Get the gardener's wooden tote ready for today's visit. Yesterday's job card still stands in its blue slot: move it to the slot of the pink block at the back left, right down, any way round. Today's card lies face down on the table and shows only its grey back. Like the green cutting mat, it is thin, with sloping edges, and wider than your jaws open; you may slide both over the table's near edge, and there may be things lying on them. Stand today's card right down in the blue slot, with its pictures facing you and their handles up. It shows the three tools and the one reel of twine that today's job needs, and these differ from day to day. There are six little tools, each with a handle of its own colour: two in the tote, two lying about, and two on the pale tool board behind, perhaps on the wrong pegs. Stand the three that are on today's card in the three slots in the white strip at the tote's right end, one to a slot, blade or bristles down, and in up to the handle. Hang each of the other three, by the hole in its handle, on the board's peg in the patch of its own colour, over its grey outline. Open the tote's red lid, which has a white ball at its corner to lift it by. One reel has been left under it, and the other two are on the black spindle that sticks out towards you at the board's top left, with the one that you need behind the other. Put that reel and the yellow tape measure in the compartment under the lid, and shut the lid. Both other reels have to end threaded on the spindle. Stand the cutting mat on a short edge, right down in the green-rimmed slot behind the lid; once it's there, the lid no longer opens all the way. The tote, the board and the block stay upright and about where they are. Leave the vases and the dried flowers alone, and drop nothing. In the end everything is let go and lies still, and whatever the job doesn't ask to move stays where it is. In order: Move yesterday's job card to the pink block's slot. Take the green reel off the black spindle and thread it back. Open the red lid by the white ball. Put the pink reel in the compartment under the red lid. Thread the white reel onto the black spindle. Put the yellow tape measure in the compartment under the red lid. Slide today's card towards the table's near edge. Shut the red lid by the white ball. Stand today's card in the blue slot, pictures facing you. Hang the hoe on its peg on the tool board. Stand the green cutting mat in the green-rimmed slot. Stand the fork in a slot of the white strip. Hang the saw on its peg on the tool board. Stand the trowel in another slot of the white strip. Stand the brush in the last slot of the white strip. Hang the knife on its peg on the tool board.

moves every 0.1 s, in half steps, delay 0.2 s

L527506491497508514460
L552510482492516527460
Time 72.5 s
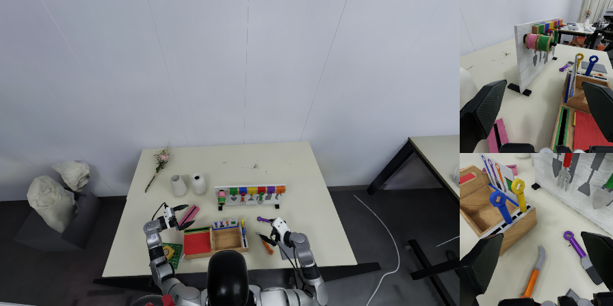C550 R533736335429548552561506579082e571725272 L448724349588509546546497411082e427726287

L571512476487522538466
L576510476487522540486
L575510478487522540495e491468512
L570510480489524539500e493460519
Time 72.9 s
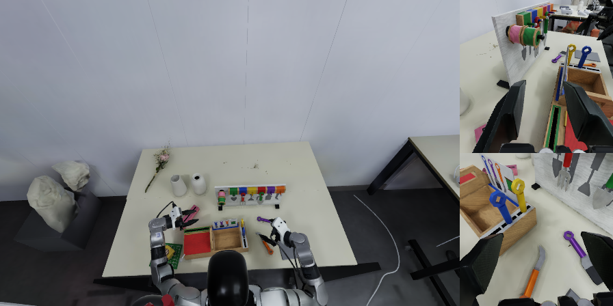C550 R533736335429548552561506579082e571725272 L457726346590524537538499407037e427725287

L565512482487524538500
L561518485486524535500
L547524490486520535500
L538530495487518538500
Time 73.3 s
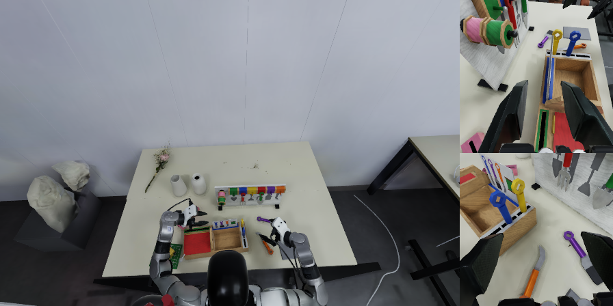C550 R533736335429548552561506579082e571725272 L469727343586547521524501403035e427719291

L530536499491512524500e517478524
L522538504495504513500e508490512
L518534503
L516512504
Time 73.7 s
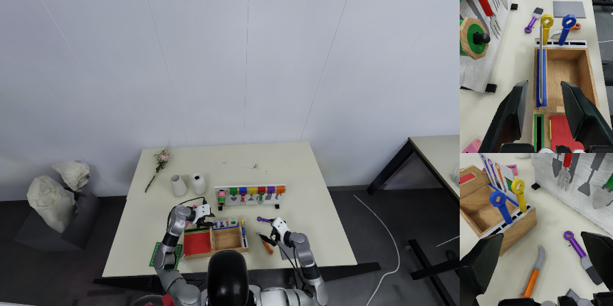C550 R533736335429548552561506579082e571725272 L476732342576564509513499401035e430715297

L514508503
L514508503
L514508503
L513508505
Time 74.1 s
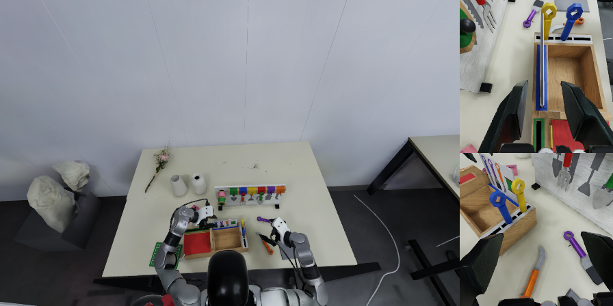C550 R533736335429548552561506579082e571725272 L478736343576565509513498401035e431716297

L511508504
L511508504e500496500
L507506505e497494501
L507500503
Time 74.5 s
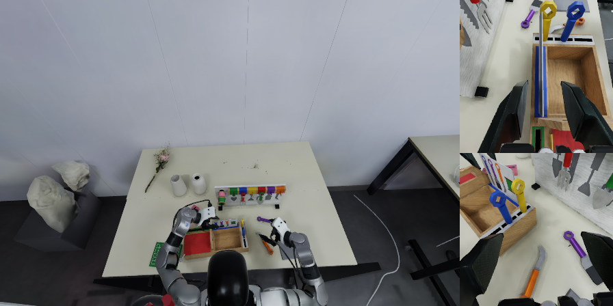C550 R533736335429548552561506579082e571725272 L480739343576565509513498401035e431717297

L505492504
L502490505
L502488505
L502488505
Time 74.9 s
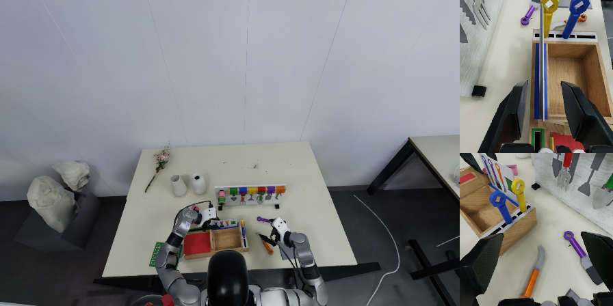C550 R533736335429548552561506579082e571725272 L481741342575565508513498401035e431717297

L502490505
L503492503
L501494503
L501496503
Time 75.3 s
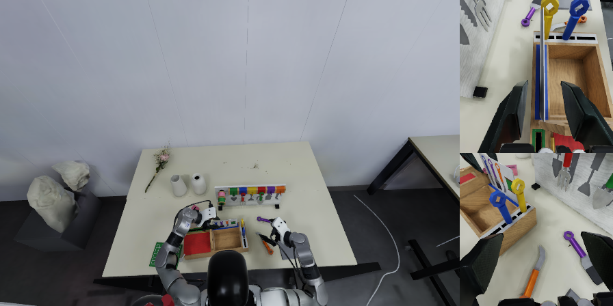C550 R533736335429548552561506579082e571725272 L481740343576565509513498401035e431716297

hold
hold
hold
hold
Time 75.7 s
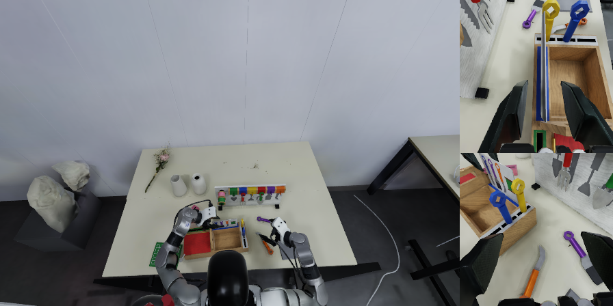C550 R533736335429548552561506579082e571725272 L481739343576564509513498401035e431716297

L500500500500500500465
L500500500500500500465
L500500500500500500480
hold
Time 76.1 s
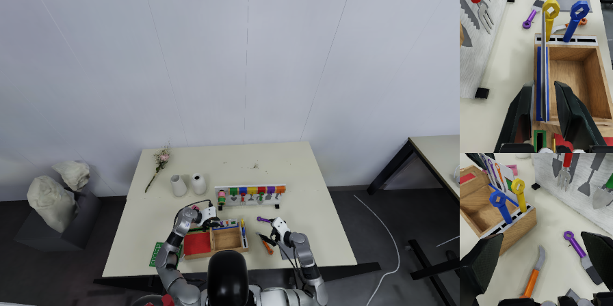C550 R533736335429548552561506579082e571725272 L481739343576564509513498401012e431716297

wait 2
L500476500
L500452500
R476486512514504497476 L489434500500496500497
R452472524528510494476 L480432501500492500497
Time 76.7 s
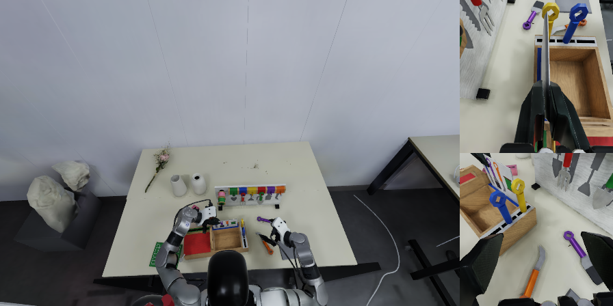C550 R533736335429548552561506579082e571726273 L481737343576564509513499401004e431715298

R452474520526508493486 L482454497498492499497
R453478516524508492500 L465466501498484499497
R452478518525510490500 L445468504501474498497
R449476517526508493500 L437466508503472499497
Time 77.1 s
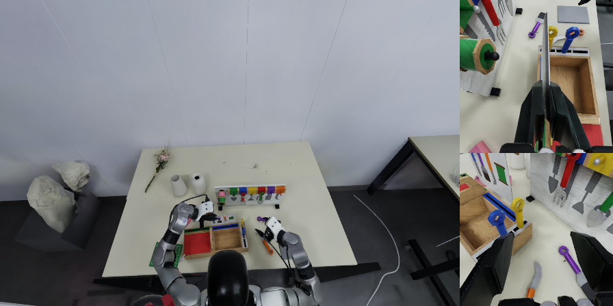C550 R527732339433542561565493576059e569729275 L479727344576564513517500402004e430709298

R444478517530510490500 L434480509503468499497
R438478521534514490500 L427494512501464498497
R449484515525510490500 L443500510499470497497
R453488512527510491500 L446508513499470497497
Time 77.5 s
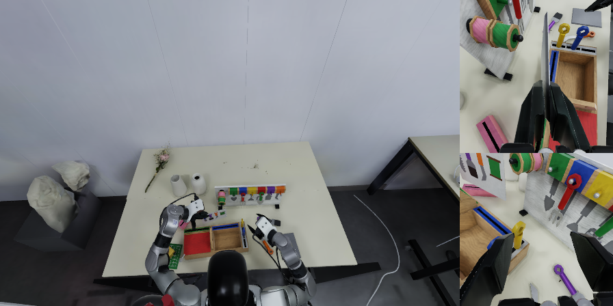C550 R517728342438533571569478569058e564732280 L468722345572564527534501406004e425707293

R447486514532512489500 L440522517499466497497e480502469
R451486511527508491500 L443522514501470498497
R451484511529510492500 L447526516501472496497
R449490510531512493500 L443536519500470496497
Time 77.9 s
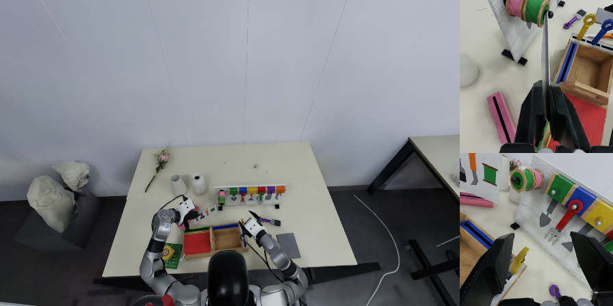C550 R508725345445523580572464560058e559736285 L457724348566563541552501414004e422708288

R450490506528510494500e475504520 L445530520501470496497
R453490505531508493500e478502519 L443530521503470497497
R452492507533510491500 L437536523503468497497
R455494506531510493500 L443534521501470496497
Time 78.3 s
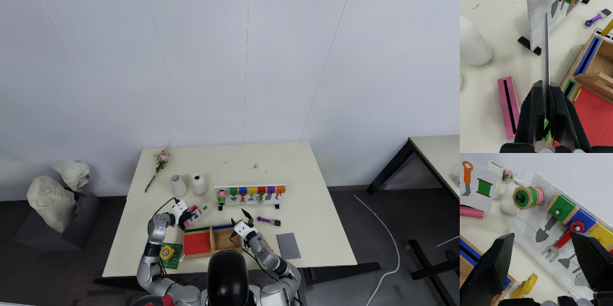C550 R500724346451512586574452548058e553737289 L449730351560562551565500424004e420710285

R455492506531510493500 L440530522504468495497
R455494506535512492500 L435532524504466495497
R462492505531508493500 L443528519504470495497
R461496502533510491500 L461522513503482497497
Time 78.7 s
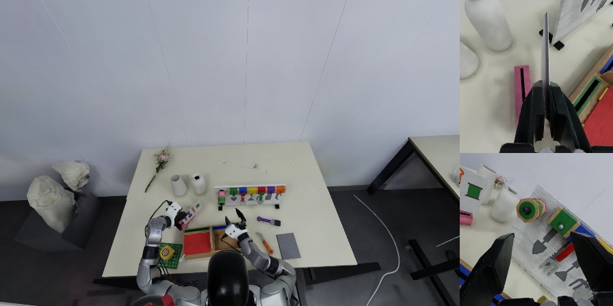C550 R493724348457499590574442534058e549738291 L439736354551560562578499437004e420713283

R457494505540512490500 L476524506503490499497
R453496510542512491500 L484524502500494500497
R459496516540512490500 L485522501499494502497
R474496529526506493500 L487512499
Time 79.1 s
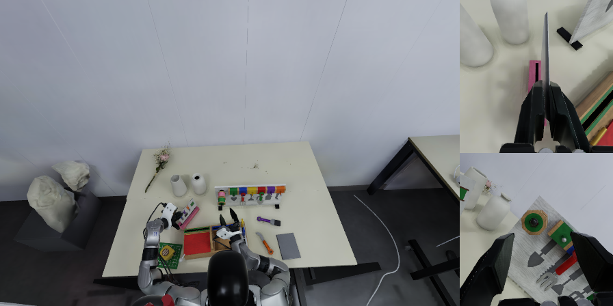C550 R487725350464483592572433517058e543739293 L434740357546557568584497446004e420716282

R483492534514502497500 L491510496
R491490535506498500500 L493506497
R495490524 L493506497
R491490518 L494504498
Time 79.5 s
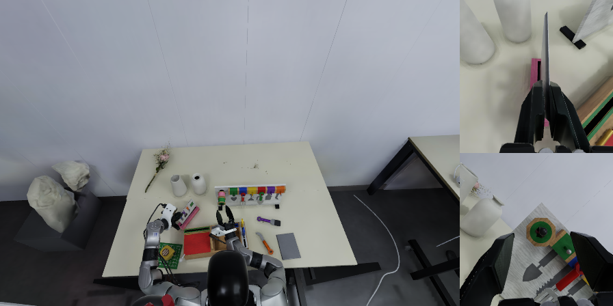C550 R483726355467473590569428504058e538739296 L433741357545557569585497447004e420717282

R492490516 L494504498
R491488518 L494504498
R490490515 L495504496
R490488515 L496502499
